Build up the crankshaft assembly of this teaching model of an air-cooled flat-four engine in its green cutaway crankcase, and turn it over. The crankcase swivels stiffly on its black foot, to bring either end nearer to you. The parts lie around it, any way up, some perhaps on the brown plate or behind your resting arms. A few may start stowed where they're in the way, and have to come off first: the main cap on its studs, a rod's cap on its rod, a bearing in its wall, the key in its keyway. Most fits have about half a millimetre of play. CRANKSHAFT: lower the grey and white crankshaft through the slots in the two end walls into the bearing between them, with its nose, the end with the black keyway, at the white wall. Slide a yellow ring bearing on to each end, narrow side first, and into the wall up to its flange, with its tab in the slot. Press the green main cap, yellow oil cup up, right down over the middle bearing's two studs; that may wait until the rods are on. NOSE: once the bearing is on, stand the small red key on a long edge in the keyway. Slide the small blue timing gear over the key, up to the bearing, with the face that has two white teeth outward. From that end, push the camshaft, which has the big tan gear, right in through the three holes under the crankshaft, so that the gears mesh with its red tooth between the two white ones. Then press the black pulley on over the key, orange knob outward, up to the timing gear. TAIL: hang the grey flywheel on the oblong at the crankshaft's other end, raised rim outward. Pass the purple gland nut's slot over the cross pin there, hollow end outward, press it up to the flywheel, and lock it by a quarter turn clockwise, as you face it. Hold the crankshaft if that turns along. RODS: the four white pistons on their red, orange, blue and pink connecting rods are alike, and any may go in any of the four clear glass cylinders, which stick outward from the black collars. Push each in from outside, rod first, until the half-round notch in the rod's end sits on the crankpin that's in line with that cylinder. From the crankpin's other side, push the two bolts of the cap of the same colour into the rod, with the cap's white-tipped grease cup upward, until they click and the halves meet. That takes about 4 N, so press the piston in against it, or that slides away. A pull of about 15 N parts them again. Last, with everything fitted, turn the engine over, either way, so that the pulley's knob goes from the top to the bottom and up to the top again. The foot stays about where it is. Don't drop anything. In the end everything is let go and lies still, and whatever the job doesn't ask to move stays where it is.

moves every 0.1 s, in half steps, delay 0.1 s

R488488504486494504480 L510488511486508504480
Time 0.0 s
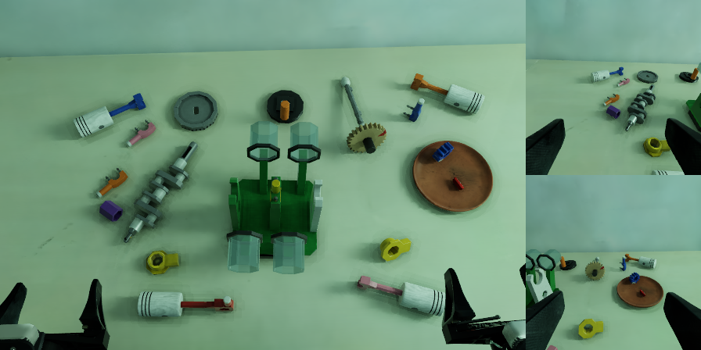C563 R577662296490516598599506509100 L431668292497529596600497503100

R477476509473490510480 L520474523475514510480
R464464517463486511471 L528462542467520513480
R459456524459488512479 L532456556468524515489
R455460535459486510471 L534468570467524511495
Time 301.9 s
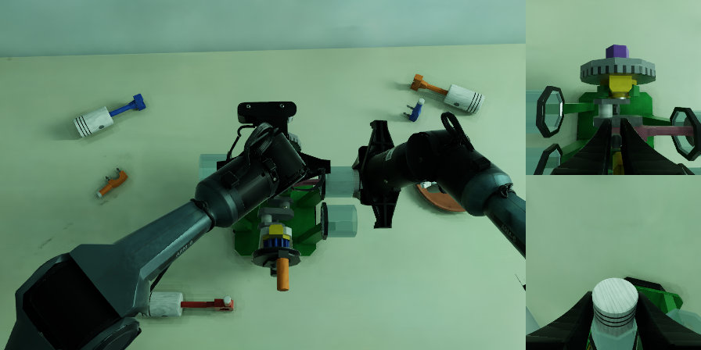C563 R541686339475593527500528404040 L505678341500591542600499500010

R494500499 L545484491503506481490
R494500499 L553482488503506479490
R494500499 L553482488503506479490
R494500499 L557482490505506479490
R494500499 L563480489505508477490
R494500499 L567480486505508477490
R494500499 L569480488505508477490
R494500499 L571480488505508477490
R494500499 L573478487505508477490
R494500499 L577478487505508477490
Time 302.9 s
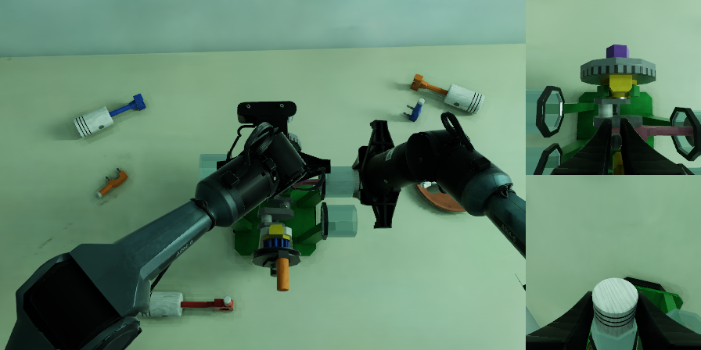C563 R541686339475593527500528404040 L505678341500591542600500501010

R494500499 L577480487505508477490
R494500499 L577480487504508475490
R494500499 L577478489506508475490
R494500499 L577480489506510475490
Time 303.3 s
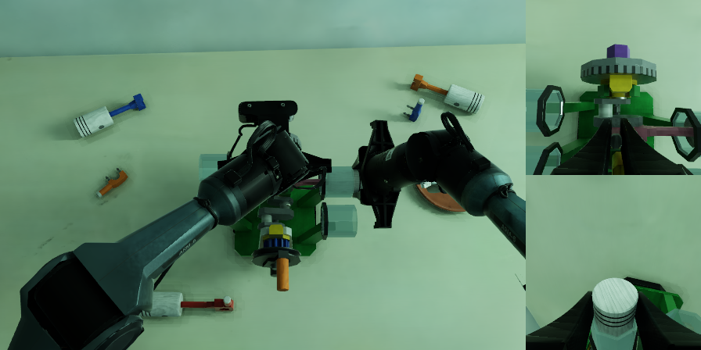C563 R541686339475593527500528404040 L505678341499591541600501502010

R494500499 L577480487506510475490
R494500499 L577478489506510475490
R494500499 L577480487506510475490
R494500499 L577480487506510475490
R494500499 L577480489506510475490
R494500499 L577480489506510475490
R494500499 L561482487508510475490
R494500499 L547486487508510475490
R494500499 L547486487508510475490
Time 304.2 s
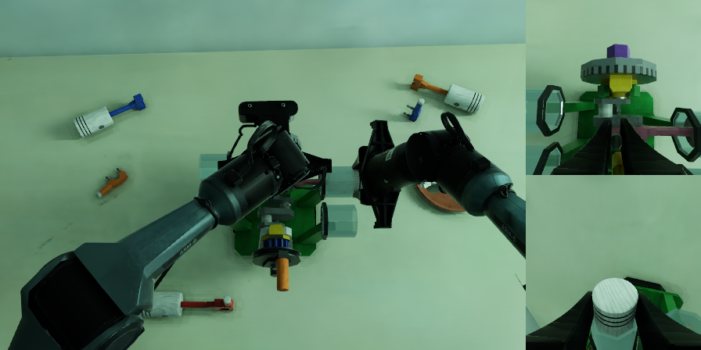C563 R541686339475593527500528404040 L505678341499591541600500501010

R494500499 L545486487509508477490
R494500499 L539488488509506480490
R494500499 L543486488510506482490
R494500499 L536486487508506487490
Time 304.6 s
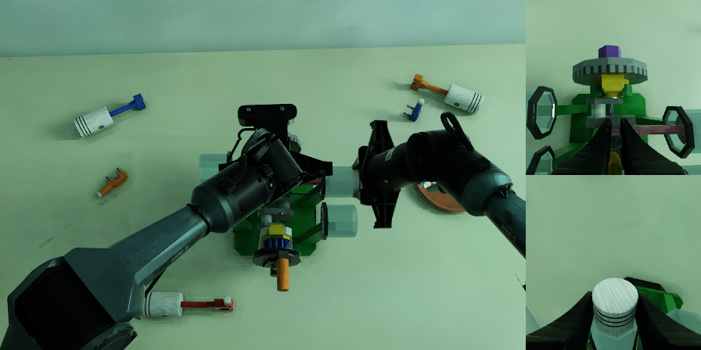C563 R541686339475593527500528404040 L507678341505589545600495499010

R494500499 L536486485506504487490
R494500499 L542484486504506485490
R494500499 L542484486502506486490
R494500499 L547482487502506486490
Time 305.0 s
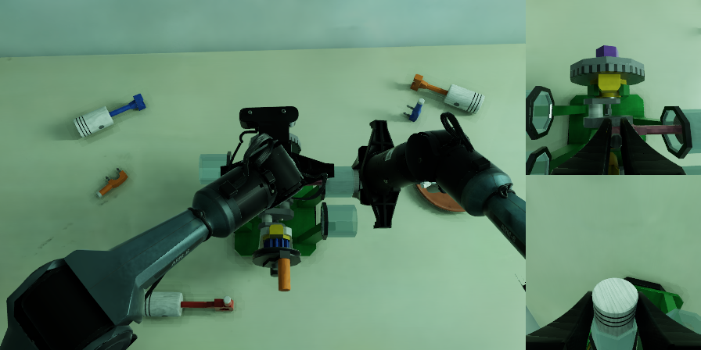C563 R541686339475593528500528404040 L508678341505588546600495499010

R494500499 L551482487502506484490
R494500499 L553482486502506484490
R494500499 L557482486502506484490
R494500499 L559482487502508484490
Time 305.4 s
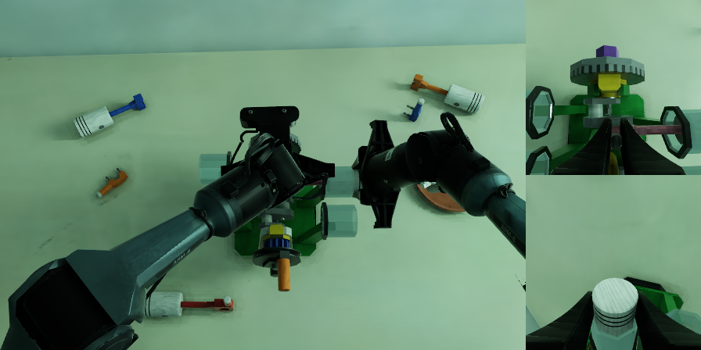C563 R541686339475593528500528404040 L508678341505589546600495499010

R494500499 L561482487502508484490
R494500499 L559482487501508482490
R494500499 L559482485503508481490
R494500499 L559482485503508481490
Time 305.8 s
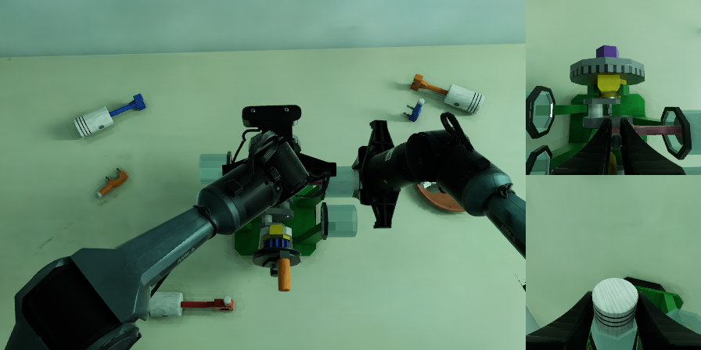C563 R541686339475593528500528404040 L508678341503589545600497500010

R494500499 L559482485503508479490
R494500499 L559482485503508479490
R494500499 L559482485503508481490
R494500499 L559482485503508481490
R494500499 L559482487503508479490
R496500499 L545486489502506484490
R498500498 L535490491502504488490
R500500498 L527492494501504490490
R502500500 L523494495501504490490
L518496495501502492490
R504500499 L514498496501502494490
R504500499 L508500497499502496490
R504500499 L510500497
R504500499 L505500495
R504500499 L499500496
R504500499
R504500499 L501498496
R504500499 L501498496
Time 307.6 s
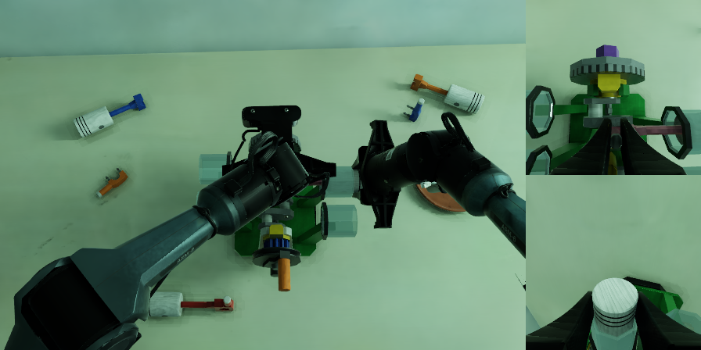C563 R541686339475593527500528404040 L508678341503589545600497500010

L503500495
R504500499 L503500495
L503498495
L501498496
L501498496
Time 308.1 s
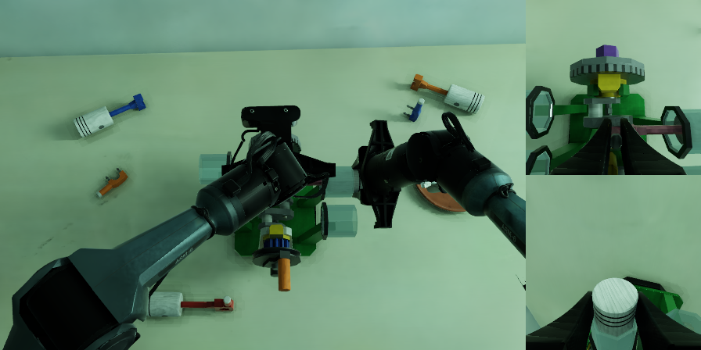C563 R541686339475593527500528404040 L508678341504589545600496499010

L502498498
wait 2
L504498499
L506496499500500502490
L506492499501500506490
L506492499499500508490
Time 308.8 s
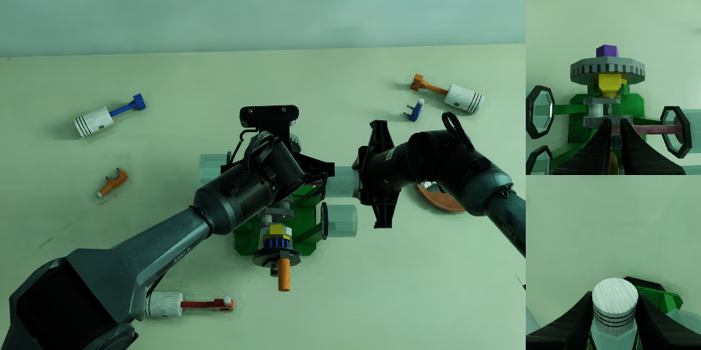C563 R541686339475593527500528404040 L508678341505589545600495499010

L506492499501500506490
L506494497
L506494497
L506494497
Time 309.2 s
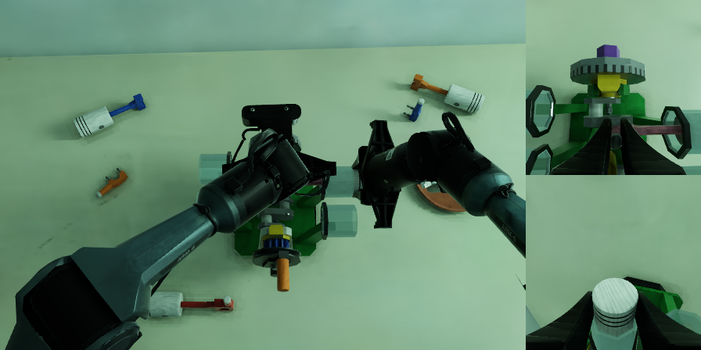C563 R541686339475593527500528404040 L508678341503590544600497500010

L506494497
L504494497
L504494499
L504496499
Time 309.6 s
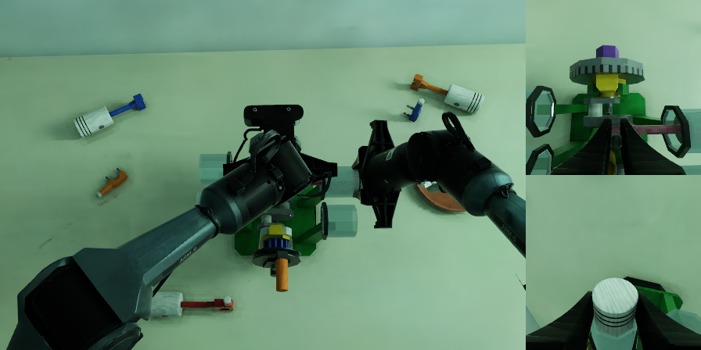C563 R541686339475593527500528404040 L508677341502589545600498499010

L504496499
L502498500
hold
hold
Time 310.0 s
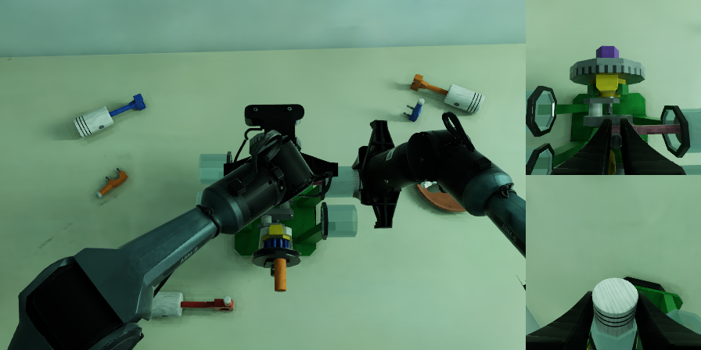C563 R541686339475593527500528404040 L508677341501589545600499499010

hold
R500498500 L500504500
R500498502 L500506502
R500498502500500500514 L500506502500500498514
R500498502500500500509 L500506502500500498509
R500498500500500500507 L498506502500500498505
L493508505
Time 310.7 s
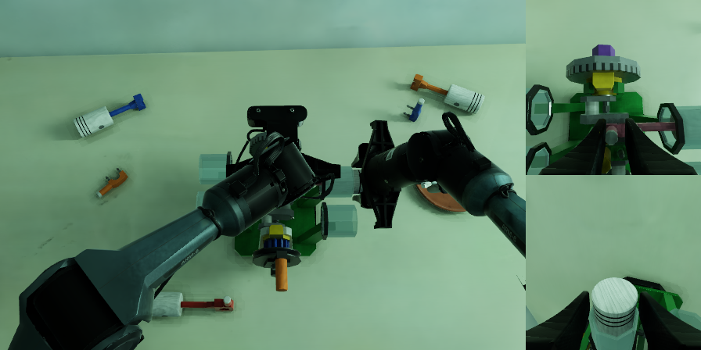C563 R541686339475593527500528404049 L509677340503589545600498498020

L491508507
L491508507
R503482495 L493488495
R507468491 L495468482
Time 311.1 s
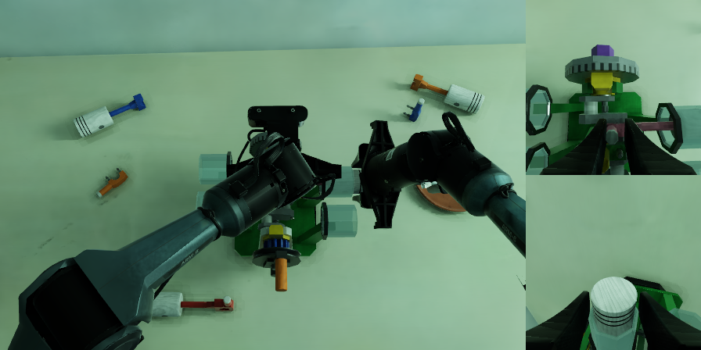C563 R541686339475593527500528404049 L510677340503589545600498498019

R508448485 L482454472496496499500
R507434481502498502500 L467446468494494501500
R484438474507494507481 L443468472488490500500
R461448469510488513481 L420494479482486501500
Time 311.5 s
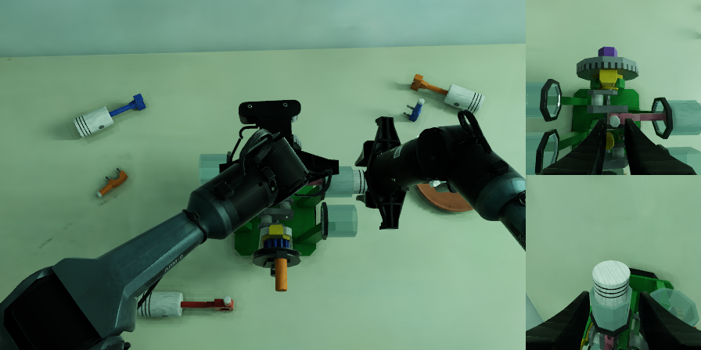C563 R541677336473592527500528404044 L507669337505589545600494501019

R447458469510486517491 L411512485480484499500
R436464461509484519500 L403522486478480499500
R434464461511484519500 L404522482477480497500
R434462461513484520500 L408520479479480495500
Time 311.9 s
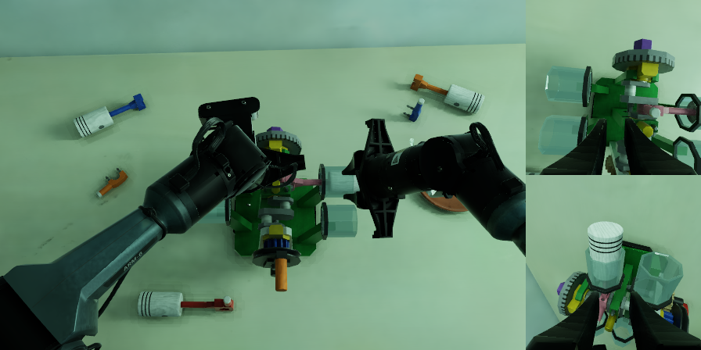C563 R533670330463588529504533406030 L494669335504593536599492511019

R435462459513484520500 L411520472479480493500
R437460457513484522500 L415520468480480491500
R439460456513484522500 L419520469480480491500
R443458454513484522500 L422520467482480488500
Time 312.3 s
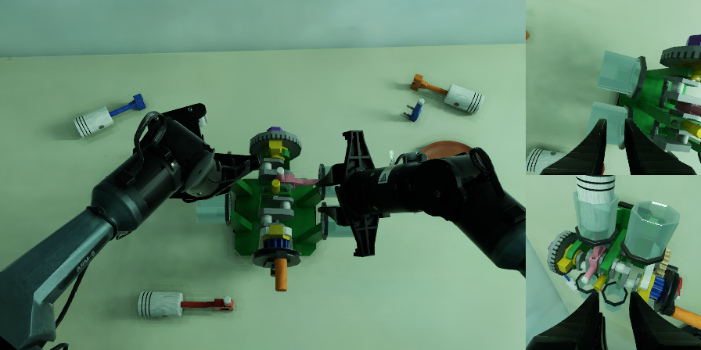C563 R522663322450581530508539408030 L480672330505596526596489524019

R444458451513486522500 L426522464482480486500
R448458451511486523500 L432522461484480486500
R452458448511486523500 L433524457484476486500
R454456446511486523500 L434528451484474484500
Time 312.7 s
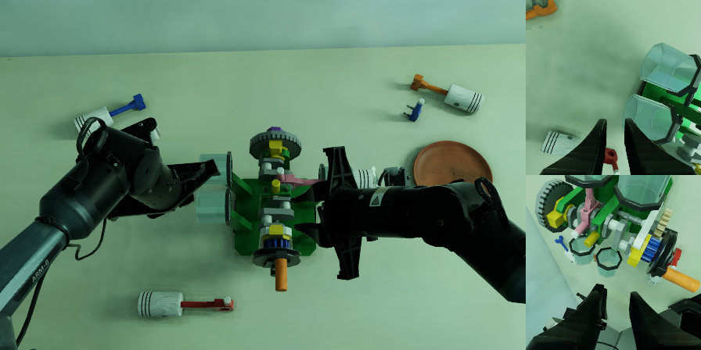C563 R513657313438573529511545411030 L467675324509598518591484538019

R464464459509490519500 L448524459486478486500
R479480479506496511500 L451526457486476484500
R491492495505500505500 L450528451483474480500
R499498504 L462522461488480486500
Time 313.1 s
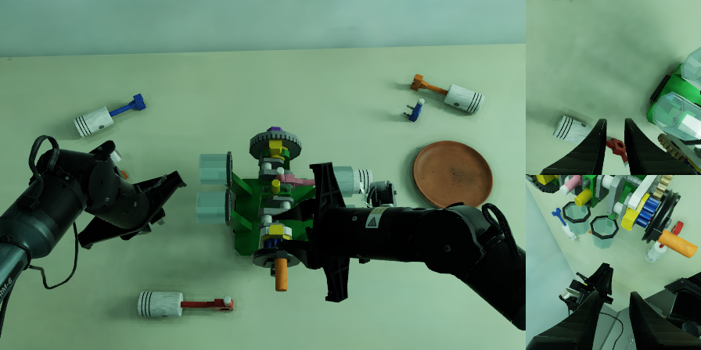C563 R507652306430566527512548413030 L458679317516598513582480553019

R501498506 L466524458488478484500
R501498506 L465528453487474482500
R501498504 L464534445485466478500
L467536442484464476500
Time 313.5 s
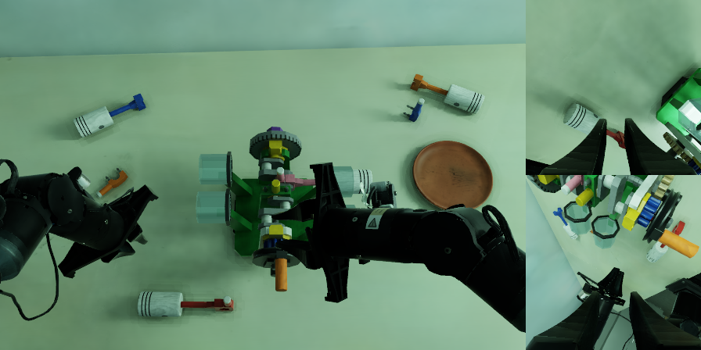C563 R507651306429565528511549414030 L451683310524597509570476567019

L474534447484464476500
L480532448486464476500
L485530452488464475500
L489528455488464475500
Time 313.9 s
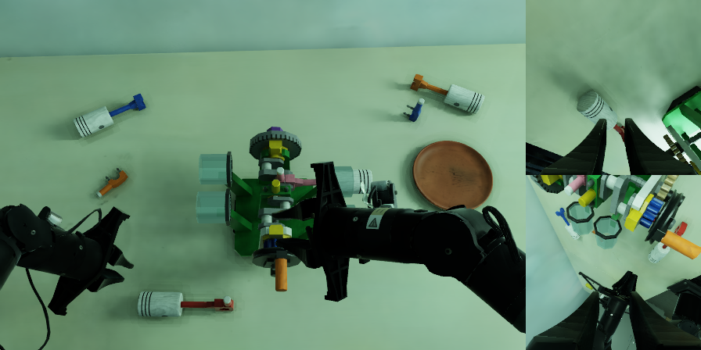C563 R507651306429565529511550414030 L447688301535593509550474582019

L494528458490462475520
L499528462492462475520
L503528465494462475524
L506526469495462477515
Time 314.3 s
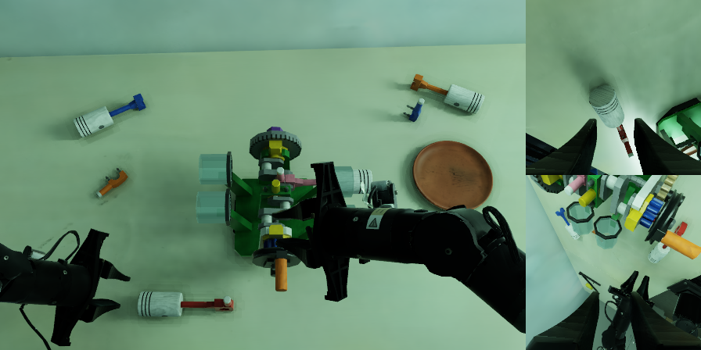C563 R507651306429565529511550414030 L445693294544589514526473593041

L505518479495474482507
L508516489496484488500
L511516494499492492500
L513520494497492494500
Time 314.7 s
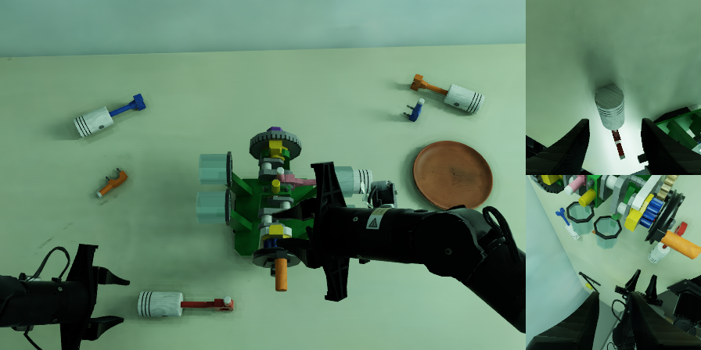C563 R507651306429565529511550414030 L445696292548585520509472596052

L513520492497494494500
L513522492495494493500
L515522492495496493500
L515520492495496493500
